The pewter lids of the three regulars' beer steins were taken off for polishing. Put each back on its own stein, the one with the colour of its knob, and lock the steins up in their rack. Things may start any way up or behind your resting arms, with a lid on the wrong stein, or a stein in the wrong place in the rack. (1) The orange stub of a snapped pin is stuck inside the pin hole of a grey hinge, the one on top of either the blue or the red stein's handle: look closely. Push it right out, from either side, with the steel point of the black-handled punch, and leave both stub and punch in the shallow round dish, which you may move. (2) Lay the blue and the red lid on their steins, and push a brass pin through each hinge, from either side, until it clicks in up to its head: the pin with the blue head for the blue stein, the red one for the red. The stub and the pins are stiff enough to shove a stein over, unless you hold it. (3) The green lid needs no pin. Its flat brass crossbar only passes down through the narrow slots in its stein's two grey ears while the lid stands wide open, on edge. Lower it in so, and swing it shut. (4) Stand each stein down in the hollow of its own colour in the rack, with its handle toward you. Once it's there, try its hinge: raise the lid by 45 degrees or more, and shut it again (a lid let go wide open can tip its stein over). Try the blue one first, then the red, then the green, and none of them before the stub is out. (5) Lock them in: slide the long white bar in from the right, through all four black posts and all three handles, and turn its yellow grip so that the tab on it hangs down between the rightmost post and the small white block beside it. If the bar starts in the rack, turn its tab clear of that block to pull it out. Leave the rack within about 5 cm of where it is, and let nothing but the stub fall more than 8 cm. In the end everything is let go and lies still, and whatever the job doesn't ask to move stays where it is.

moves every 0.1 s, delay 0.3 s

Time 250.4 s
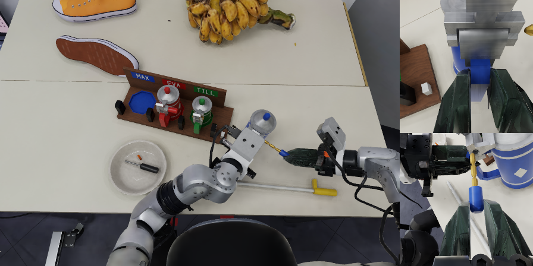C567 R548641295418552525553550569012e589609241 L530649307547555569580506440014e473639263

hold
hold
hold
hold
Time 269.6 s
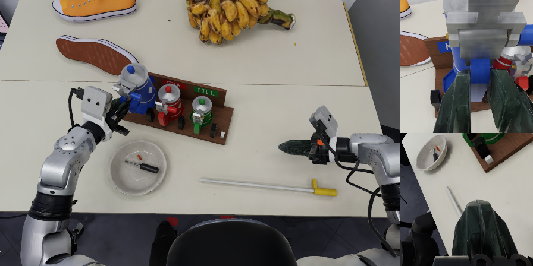C567 R545640301417552522551552569000e587611248 L455637329536539585592499462014e433623246

L492505506504496501490
L492505506504497501490
L492506504503497501490
L493504504502497501490
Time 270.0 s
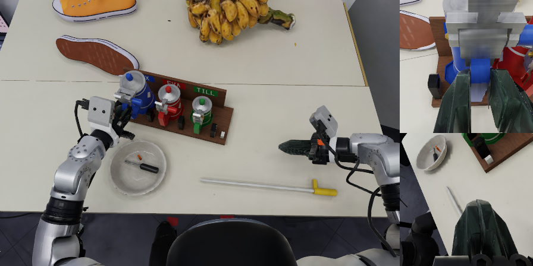C567 R545640301417552522551552569000e587611248 L454642330530537588595497469014e434628244

L494503504503498501490
L493503504502498501490
L493503504503498501490
L494500504502498501490
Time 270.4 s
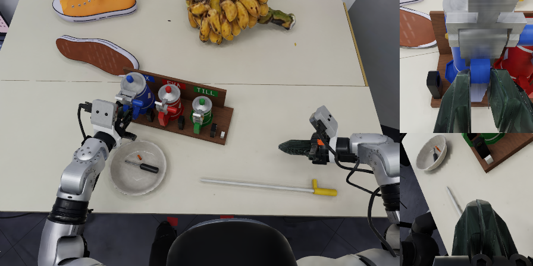C567 R545640301417552522551552569000e587611248 L454645330528537589596497471014e435629244

L494497503
L494496503
L494495503
L494495503
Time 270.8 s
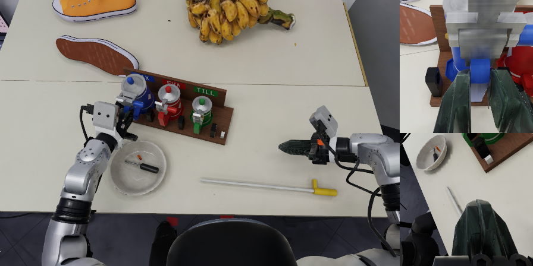C567 R545640301417552522551552569000e587611248 L454647331527537589596497472014e436631244

L494494503
L495494502
L497495502
L497496501
L498497501
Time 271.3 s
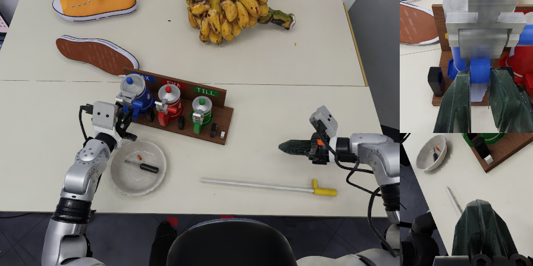C567 R545640301417552522551552569000e587611248 L453647331526537589596498472014e436631244

hold
hold
hold
L500504501
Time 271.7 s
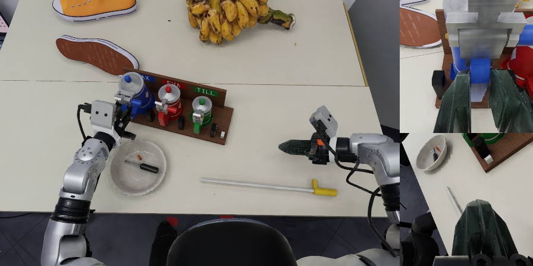C567 R545640301417552522551552569000e587611248 L452646331526535590596499473014e436630244

L500508503498500502490
L501511502
L503513500
L503512499
L503509499
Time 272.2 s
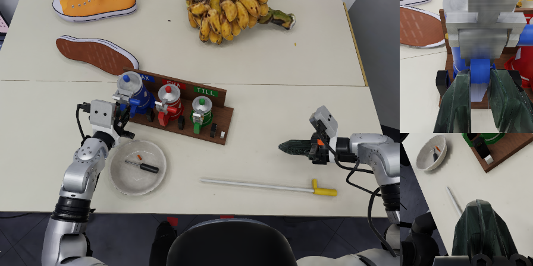C567 R545640301417552522551552569000e587611248 L451647332524536590596500474014e436630245

L503507498497501500490
L504505498494501501490
L504504499490501502490
L505503500489501502490
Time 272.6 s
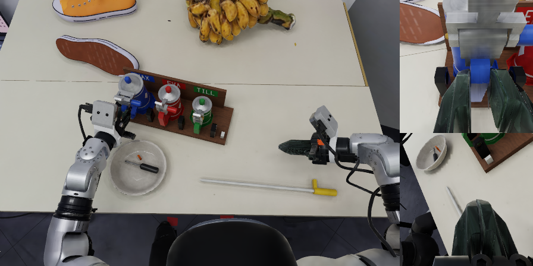C567 R545640301417552522551552569000e587611248 L451649332524537590596500474014e437630246

L505505501489501502490
L504507500492500501490
L502508500494500500490
L502507499497500499521
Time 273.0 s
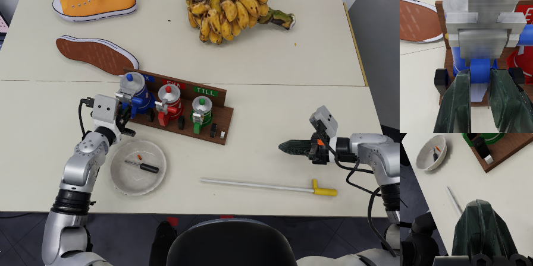C567 R545640301417552522551552569000e587611248 L452648334524545586596501472014e437628248

L503505499498500499521
L503506497498501499516
L504507497497501499500
L504507497497501499500
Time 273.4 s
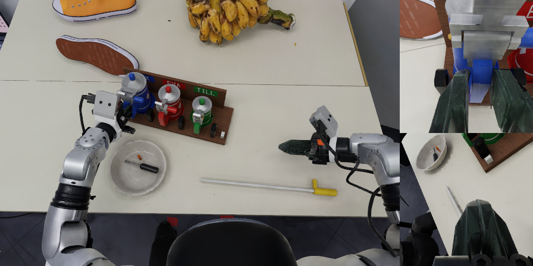C567 R545640301417552522551552569000e587611248 L452648334523547585596501473032e437627250

L503508497497500499500
L502506497
L501504498
L500503499
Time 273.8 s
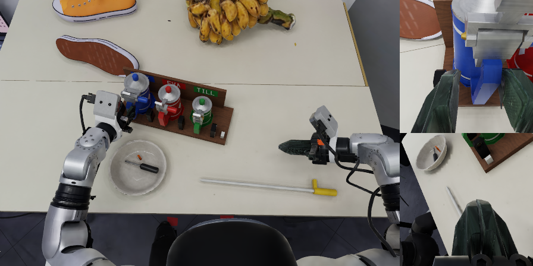C567 R545640301417552522551552569000e587611248 L453649334524548584596500473033e437627250

hold
hold
hold
hold
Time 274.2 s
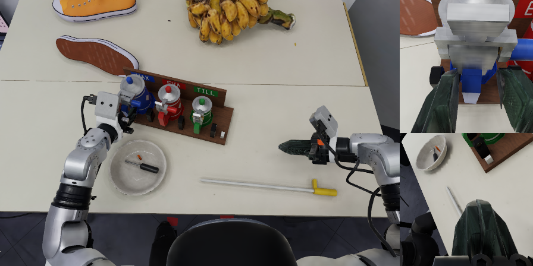C567 R545640301417552522551552569000e587611248 L453650334523549584596500473033e437627250

hold
hold
L497491490
L493482479
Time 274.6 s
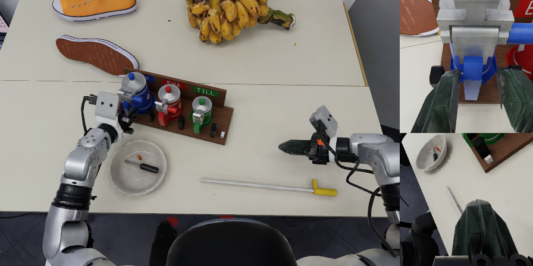C567 R545640301417552522551552569000e587611248 L453650334523549584596500473033e436627249

L493461483501503503510
L495444493502505506510
L496438500500506507506
L496439501497506508500
L495450506489504505500
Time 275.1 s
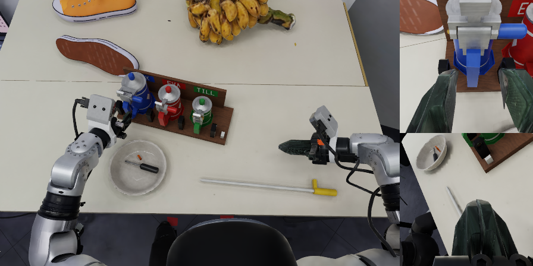C567 R545640301417552522551552569000e587611248 L450639329524550583595504470042e433621248

L493464509481501503500
L493498517480496500500
L494527520482493498500
L494532516487494498500
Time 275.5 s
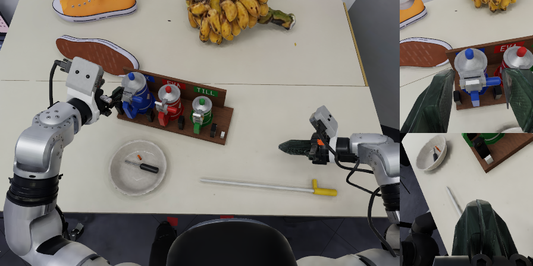C567 R545640301417552522551552569000e587611248 L453613332530554578591508460043e435607256

L496520512497495499500
L497517510503496500500
L502514509505498499500
L507505509506500498500
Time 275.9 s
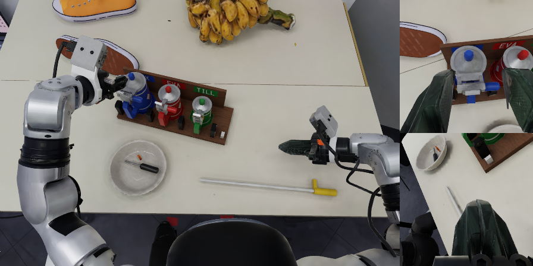C567 R545640301417552522551552569000e587611248 L453621337529566570593498464043e441601264

L506503507505499498500
L504503506504499499500
L504501505504500499500
L504501505504500499500
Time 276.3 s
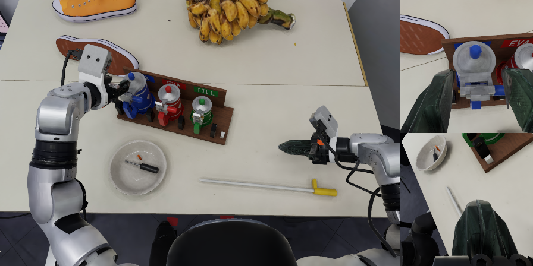C567 R545640301417552522551552569000e587611248 L453628339527564572594499466043e441606265

L503502505504500499500
L504502505504499498500
L503499504503499499500
L502496503
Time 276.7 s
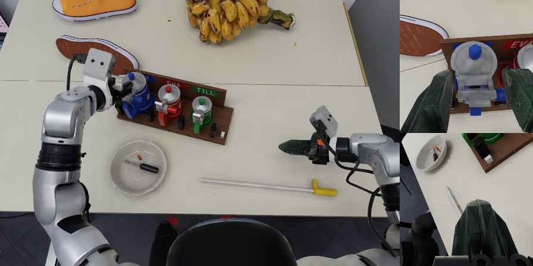C567 R545640301417552522551552569000e587611248 L454631340527562574594499467043e441609264

L501495503
L501495502
L501495502
L500495502
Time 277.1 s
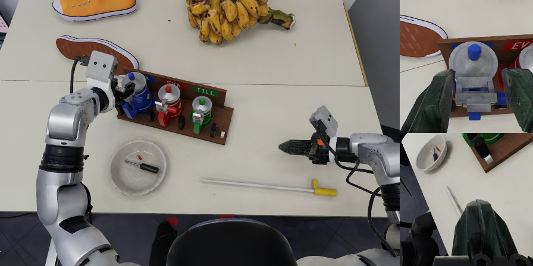C567 R545640301417552522551552569000e587611248 L454632341526561575595499468043e441611264

L500496502
L500497501
hold
hold
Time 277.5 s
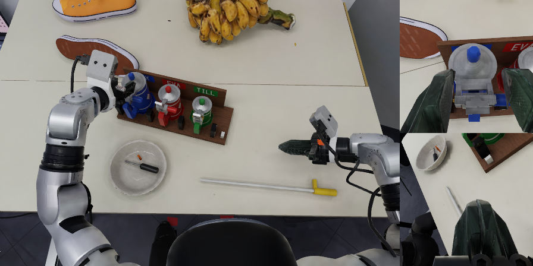C567 R545640301417552522551552569000e587611248 L454632341526560575595499468043e441610264

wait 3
L501504505
L502506510
L501509511500499500500
L498510509
L499509507
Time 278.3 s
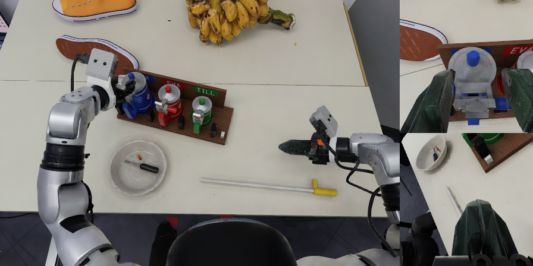C567 R545640301417552522551552569000e587611248 L455631343527559576595498468043e442610265

L500508507
L500507507
L501507507
L500507505
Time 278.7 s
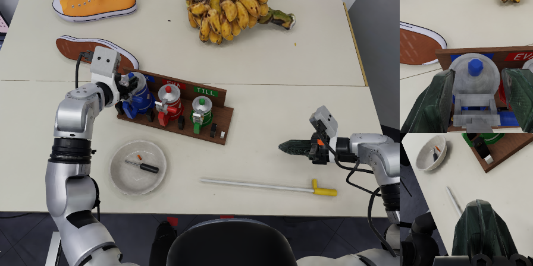C567 R545640301417552522551552569000e587611248 L456634346527559576595497469043e445610268

L499506502
L499503500
L500502500500501502460
L500502500500501502460
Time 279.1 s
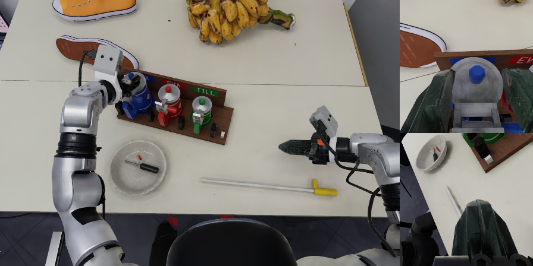C567 R545640301417552522551552569000e587611248 L456635348527559576595497469043e446610269

L500502500500500502471
L499502500500500501486
L500502499500500501486
L500502499500500501486
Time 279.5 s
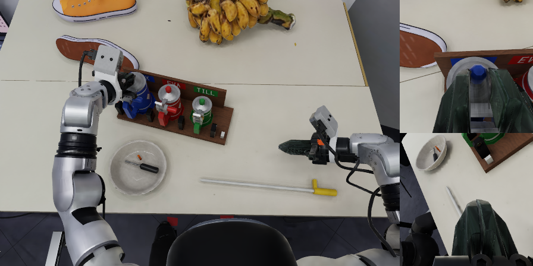C567 R545640301417552522551552569000e587611248 L456635348527559576595497469015e447610269

L499502499
L499502499
L499502499
L499502500
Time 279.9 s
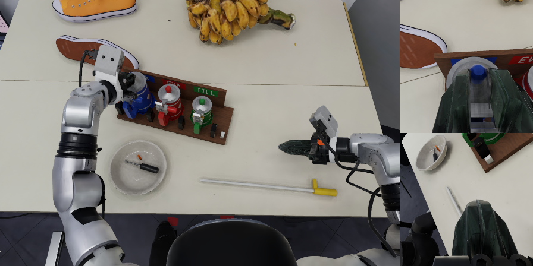C567 R545640301417552522551552569000e587611248 L456635348526559577595499468015e446610269

L499502500
L499502500
L499502500
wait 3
L499498498506500498490
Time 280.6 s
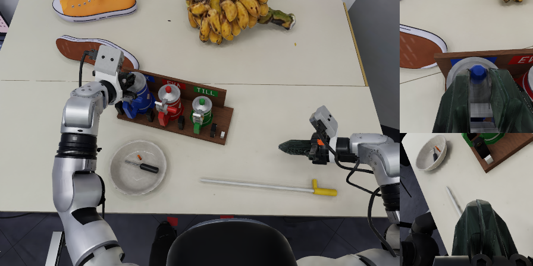C567 R545640301417552522551552569000e587611248 L456635348527558577595498468015e446611269

L499495496514500495490
L499491494519499492490
L499487494521499491490
L499486494521500491490
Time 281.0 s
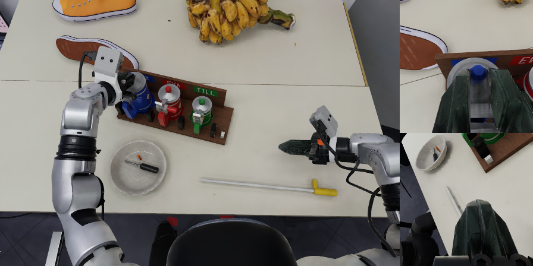C567 R545640301417552522551552569000e587611248 L456635348527554579595499468015e445613267

L498485494522500491490
L498484493523500491490
L498483493524500491490
L498482493525501491490
